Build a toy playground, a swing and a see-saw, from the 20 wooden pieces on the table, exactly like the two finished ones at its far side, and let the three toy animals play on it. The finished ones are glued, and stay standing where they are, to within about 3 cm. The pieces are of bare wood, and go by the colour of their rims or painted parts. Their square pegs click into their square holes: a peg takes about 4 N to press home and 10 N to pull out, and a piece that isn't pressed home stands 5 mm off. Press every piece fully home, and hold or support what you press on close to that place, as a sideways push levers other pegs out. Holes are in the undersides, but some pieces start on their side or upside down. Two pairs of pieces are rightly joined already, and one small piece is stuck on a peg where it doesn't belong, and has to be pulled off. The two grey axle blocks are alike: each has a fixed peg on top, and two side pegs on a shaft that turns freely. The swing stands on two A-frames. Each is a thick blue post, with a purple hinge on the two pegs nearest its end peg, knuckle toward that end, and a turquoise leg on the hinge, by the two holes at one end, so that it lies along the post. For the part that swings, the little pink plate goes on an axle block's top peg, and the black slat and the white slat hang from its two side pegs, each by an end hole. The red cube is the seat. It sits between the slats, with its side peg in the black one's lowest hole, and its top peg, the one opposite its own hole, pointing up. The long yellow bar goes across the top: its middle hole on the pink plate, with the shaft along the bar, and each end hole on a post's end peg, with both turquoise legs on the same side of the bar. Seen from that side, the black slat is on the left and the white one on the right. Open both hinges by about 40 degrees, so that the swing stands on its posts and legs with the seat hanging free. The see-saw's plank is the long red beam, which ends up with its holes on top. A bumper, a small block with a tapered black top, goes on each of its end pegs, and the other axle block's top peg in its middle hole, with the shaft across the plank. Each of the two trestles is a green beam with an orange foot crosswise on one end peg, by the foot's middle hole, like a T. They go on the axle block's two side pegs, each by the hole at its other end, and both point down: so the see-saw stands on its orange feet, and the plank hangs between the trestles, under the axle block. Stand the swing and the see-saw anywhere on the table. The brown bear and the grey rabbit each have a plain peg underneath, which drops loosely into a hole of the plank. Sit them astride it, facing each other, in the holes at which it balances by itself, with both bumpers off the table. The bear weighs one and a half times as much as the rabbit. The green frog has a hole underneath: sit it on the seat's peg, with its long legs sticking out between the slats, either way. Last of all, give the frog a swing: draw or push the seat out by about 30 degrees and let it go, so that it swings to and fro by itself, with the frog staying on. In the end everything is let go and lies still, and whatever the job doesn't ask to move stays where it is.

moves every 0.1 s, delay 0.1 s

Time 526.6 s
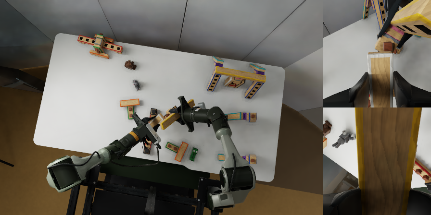C584 R511786275431572513531545416031 L497786269567551555563501422031

L513488501503500494490
L511488502503500494490
L509489503503500496490
L507491504502499496490
L507491504502500497490
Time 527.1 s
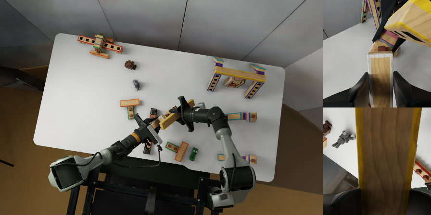C584 R511786275431572513531545416031 L499785268569548555562501422031

L506491504502499497490
L506491504502499497490
L504493503
L502496502
L501498501
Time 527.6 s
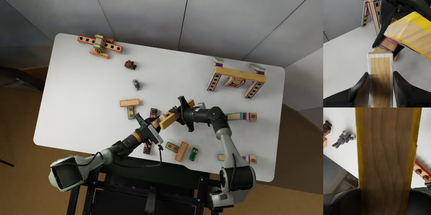C584 R511786275431572513531545416031 L500783269569545556563500422031

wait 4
L501502501
L503504503
L503504503
L504503503500501499490
L504502502
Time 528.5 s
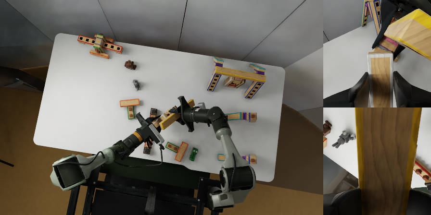C584 R511786275431572513531545416031 L501784270569545556563500422031

L503500501
L502499501
hold
hold
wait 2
L500500502
